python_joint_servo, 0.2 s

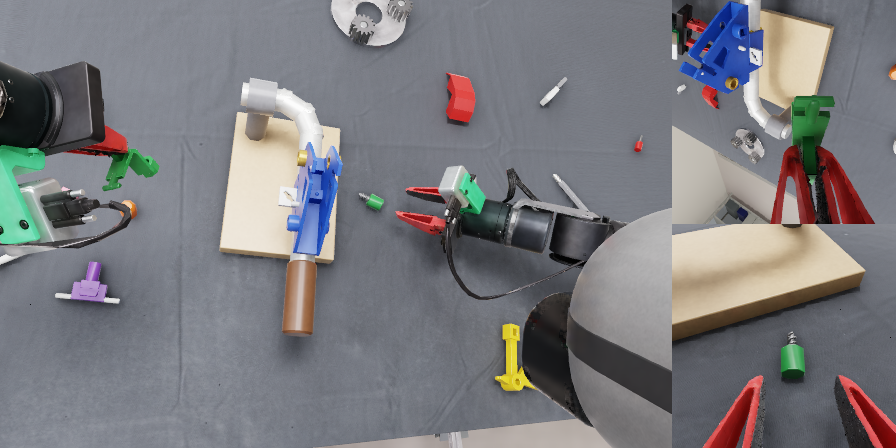R joints 1 131 -63 -76 -22 42, 398 -99 49, 43 74 -51, 86 -50 0, 35. L joints -53 107 -48 -15 62 121, 359 271 303, 19 -50 -84, 1 86 -51, 6. Camera 153 198 700, 31 -25 -92, -10 -97 24
right.servo_j([0.015, 2.287, -1.097, -1.327, -0.376, 0.729])
right.gripper.move(0.035)
left.servo_j([-0.921, 1.862, -0.839, -0.255, 1.089, 2.108])
left.gripper.move(0.006)

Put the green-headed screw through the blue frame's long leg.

right.servo_j([0.006, 2.300, -1.110, -1.339, -0.367, 0.731])
right.gripper.move(0.036)
left.gripper.move(0.000)
